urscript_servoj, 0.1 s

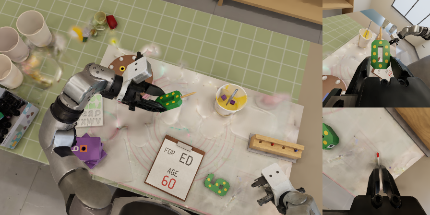R joints 14 -85 -3 -25 44 50 35, 177 -267 14, 19 19 -96, 72 -69 1, 4. L joints -55 59 -11 -1 -62 72 -58, 280 73 180, 8 -91 -41, -85 -28 45, 42. Camera 78 9 924, 24 8 -97, 31 -95 0
servoj([0.2357, -1.4897, -0.0561, -0.4338, 0.7621, 0.8732, 0.6089]) # right
rq_move(242) # right
servoj([-0.9679, 1.0339, -0.1846, -0.0234, -1.0739, 1.2529, -1.0041]) # left
rq_move(124) # left

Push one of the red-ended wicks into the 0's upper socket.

rq_move(255) # right
rq_move(255) # left
